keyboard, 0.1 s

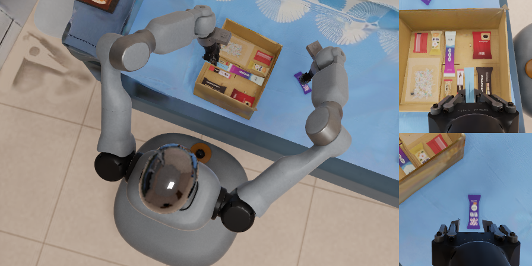R 435 1656 537, -2 100 8, 88 -2 47, 47. L 66 1594 587, 20 97 -14, -40 -5 -92, 16. Camera 1737, 0 98 19, 100 0 0

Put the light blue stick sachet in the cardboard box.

R> d2 x1 L> d3 s2 e1 x7
